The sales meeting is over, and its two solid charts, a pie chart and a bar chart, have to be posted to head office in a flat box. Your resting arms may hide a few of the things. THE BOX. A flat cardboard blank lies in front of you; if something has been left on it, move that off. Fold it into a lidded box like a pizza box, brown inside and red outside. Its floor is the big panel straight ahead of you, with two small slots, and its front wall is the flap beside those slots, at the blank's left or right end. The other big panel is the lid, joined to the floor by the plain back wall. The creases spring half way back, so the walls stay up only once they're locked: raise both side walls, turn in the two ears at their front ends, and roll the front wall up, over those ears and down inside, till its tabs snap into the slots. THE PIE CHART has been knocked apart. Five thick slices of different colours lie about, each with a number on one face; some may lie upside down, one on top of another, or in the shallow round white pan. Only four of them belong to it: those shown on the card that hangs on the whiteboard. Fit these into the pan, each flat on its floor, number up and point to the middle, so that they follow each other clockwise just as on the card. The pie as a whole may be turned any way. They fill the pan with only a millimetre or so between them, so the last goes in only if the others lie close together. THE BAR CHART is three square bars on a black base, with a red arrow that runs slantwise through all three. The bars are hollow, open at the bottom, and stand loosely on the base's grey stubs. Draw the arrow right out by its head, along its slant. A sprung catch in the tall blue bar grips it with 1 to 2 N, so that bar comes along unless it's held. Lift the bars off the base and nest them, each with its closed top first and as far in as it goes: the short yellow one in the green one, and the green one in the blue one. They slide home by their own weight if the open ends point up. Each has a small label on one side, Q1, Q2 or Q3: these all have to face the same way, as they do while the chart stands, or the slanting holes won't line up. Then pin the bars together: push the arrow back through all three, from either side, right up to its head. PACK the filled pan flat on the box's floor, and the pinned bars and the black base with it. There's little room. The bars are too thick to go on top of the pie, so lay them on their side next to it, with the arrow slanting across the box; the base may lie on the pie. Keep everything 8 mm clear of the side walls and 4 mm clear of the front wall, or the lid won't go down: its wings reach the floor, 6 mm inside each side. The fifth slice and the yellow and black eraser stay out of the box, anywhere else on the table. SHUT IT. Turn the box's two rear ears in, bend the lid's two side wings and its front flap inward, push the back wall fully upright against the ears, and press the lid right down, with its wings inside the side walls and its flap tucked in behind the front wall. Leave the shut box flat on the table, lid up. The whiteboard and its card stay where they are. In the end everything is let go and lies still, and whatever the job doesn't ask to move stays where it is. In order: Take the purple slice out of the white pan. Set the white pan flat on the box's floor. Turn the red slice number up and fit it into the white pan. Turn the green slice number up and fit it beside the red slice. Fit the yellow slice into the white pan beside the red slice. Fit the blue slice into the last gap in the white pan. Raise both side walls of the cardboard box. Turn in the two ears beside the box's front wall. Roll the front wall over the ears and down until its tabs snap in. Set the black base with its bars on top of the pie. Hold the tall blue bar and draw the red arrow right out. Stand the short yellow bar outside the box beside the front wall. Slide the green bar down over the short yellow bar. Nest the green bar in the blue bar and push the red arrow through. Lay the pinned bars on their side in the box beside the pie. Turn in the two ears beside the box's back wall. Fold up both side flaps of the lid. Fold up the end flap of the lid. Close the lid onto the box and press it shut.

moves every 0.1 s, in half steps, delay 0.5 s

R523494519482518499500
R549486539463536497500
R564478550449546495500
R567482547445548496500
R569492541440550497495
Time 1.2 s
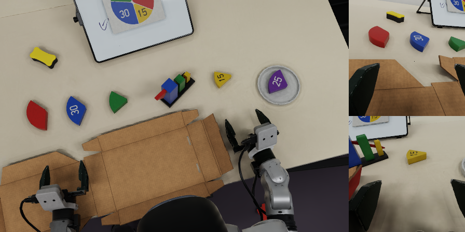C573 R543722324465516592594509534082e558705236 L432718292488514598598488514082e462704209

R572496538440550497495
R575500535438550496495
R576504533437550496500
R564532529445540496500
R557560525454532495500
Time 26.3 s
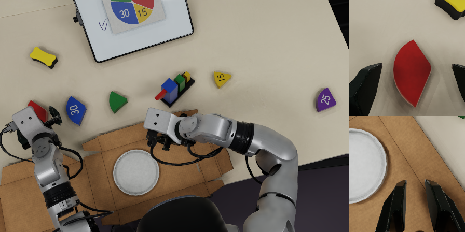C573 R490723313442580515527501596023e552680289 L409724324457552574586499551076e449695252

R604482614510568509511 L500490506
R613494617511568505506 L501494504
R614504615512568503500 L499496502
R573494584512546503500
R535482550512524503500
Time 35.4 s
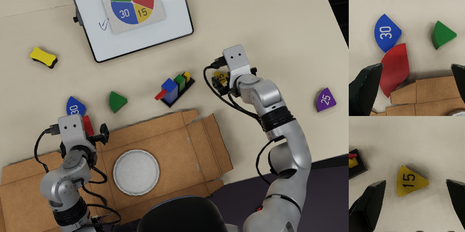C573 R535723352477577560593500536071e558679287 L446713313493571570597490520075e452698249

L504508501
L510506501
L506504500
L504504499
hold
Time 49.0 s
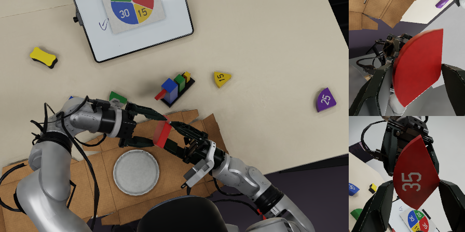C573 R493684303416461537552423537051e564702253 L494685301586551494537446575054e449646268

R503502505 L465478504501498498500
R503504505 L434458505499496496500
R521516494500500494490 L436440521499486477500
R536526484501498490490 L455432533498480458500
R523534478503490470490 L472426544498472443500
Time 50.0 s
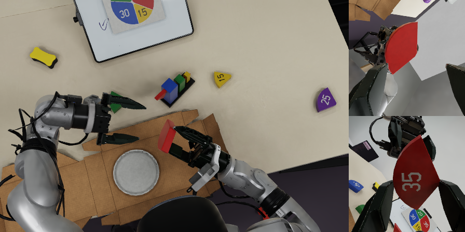C573 R496686301413465535548421538051e568700252 L483677304593537500522444580063e443651265

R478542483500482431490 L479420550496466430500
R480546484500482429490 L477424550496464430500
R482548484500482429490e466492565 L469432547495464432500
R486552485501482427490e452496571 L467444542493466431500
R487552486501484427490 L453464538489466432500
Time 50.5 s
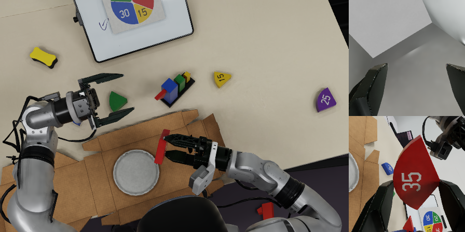C573 R492694297402507521501407537051e574692258 L479661316595489528470449581063e440657263

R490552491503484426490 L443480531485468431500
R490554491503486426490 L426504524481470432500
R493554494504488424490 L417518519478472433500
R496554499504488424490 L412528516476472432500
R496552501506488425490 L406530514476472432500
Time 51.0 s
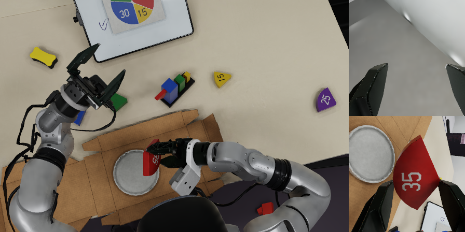C573 R486701292416554505449419529051e567688273 L472648328566449555429481568063e440660263

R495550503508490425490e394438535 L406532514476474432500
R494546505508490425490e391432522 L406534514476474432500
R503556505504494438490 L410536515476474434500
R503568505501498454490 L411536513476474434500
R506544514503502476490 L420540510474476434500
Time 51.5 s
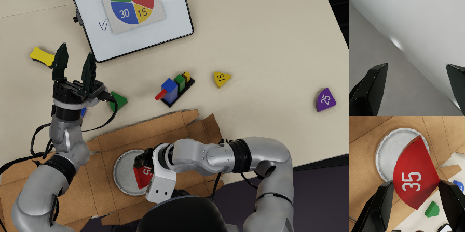C573 R481710287455589496411456513051e547683288 L454652334519440578417532545063e439664262

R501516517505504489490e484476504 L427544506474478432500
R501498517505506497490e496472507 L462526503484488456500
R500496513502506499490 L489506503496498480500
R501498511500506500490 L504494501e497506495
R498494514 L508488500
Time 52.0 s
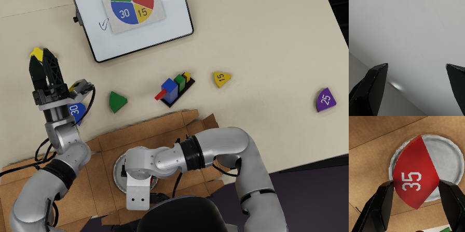C573 R479721285497600497400497501051e528675292 L431661338473460588437577515063e437666260

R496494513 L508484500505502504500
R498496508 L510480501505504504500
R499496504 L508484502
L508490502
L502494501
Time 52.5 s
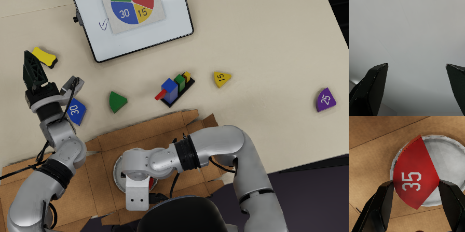C573 R480723285501600498400501501051e526673292 L423668338457480588458591501063e436666259

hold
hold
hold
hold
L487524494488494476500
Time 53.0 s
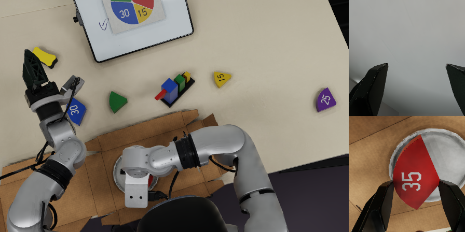C573 R480723287501600499400501503051e526672292 L424666338458477588457590503063e436666259

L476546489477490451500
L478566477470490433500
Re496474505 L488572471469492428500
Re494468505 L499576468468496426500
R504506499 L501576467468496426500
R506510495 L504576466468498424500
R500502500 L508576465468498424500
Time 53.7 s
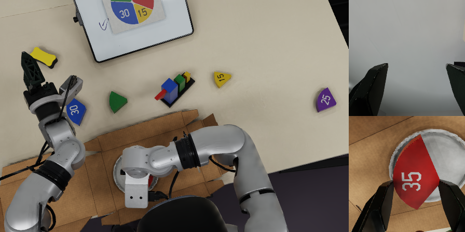C573 R480722287500600499400500503051e526672292 L421670337453491588472596495063e435665257

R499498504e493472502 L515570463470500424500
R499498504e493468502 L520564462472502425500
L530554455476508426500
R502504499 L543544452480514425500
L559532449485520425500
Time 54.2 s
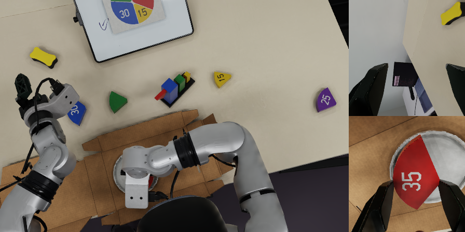C573 R480723286501600498400501502051e525669293 L419685330456537582525592471063e431663251

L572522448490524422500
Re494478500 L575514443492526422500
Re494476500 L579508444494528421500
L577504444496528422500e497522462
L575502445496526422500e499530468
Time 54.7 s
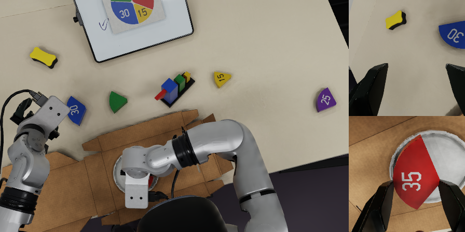C573 R480723286501600498400501502051e525666293 L424698320489569572565559453063e428663244

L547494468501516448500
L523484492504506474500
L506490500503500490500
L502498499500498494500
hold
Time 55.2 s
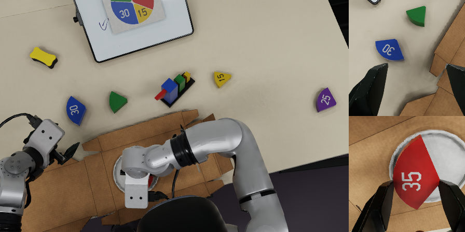C573 R480722286501600499400501502051e524663293 L439705306541567562576513436063e426665234

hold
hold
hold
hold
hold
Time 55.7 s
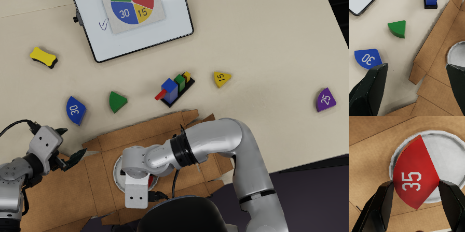C573 R480723286501600498400501502051e524663293 L443704304554559560573502432063e426667232

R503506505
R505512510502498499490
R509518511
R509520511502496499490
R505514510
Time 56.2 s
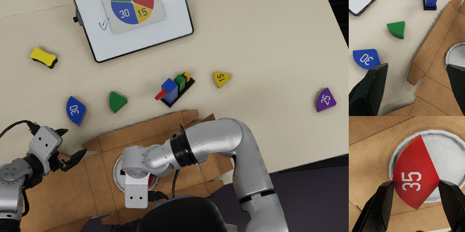C573 R480723287501600499400501502051e524663293 L443704304555558561574501433063e426667232

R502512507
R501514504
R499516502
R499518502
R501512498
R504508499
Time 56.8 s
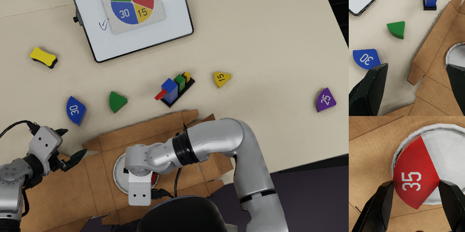C573 R481725288501600499400501502051e525664293 L443704304555558561574501433063e426667232

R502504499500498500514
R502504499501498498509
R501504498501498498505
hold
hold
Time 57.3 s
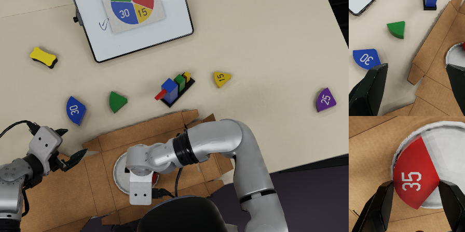C573 R482728289501600499400501502050e525665293 L443704304555558561574501433063e426667232

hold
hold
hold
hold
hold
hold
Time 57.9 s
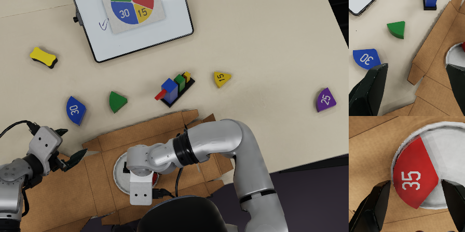C573 R482728289501600499400501502060e525665293 L443704304555558561574501433063e426667232

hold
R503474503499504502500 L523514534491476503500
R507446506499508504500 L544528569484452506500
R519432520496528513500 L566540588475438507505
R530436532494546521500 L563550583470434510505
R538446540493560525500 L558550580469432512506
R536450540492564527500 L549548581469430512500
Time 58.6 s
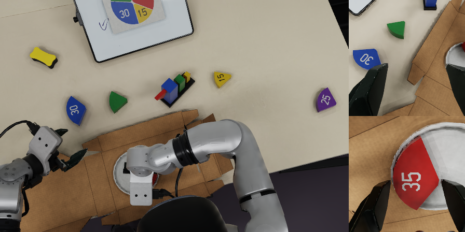C573 R482728289502600500400502501060e526665293 L443704305553558562576501435063e427668234

R537460544492564527500 L534560575476442512500
R538466547492566527500 L522576565480454511500
R538478549493566529500 L499554539490472512500
R539484551493566529500 L492522519497488512500
R539488553496564528504 L491498508502500509500
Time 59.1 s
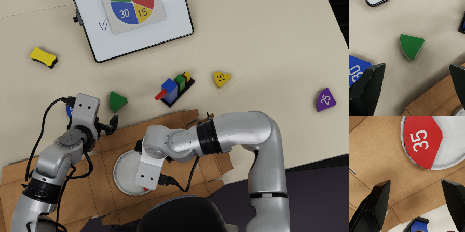C573 R489716297491600500405492531060e538660295 L457712325519570569597497476070e435677252

R538488555496564528500 L507492506503504505500
R538488555496566528505 L510490507505506506500
R541488558496568528500 L510490507505506504500
R542488562496568528500 L511492505503506503500
R544488563496568528500 L505494504
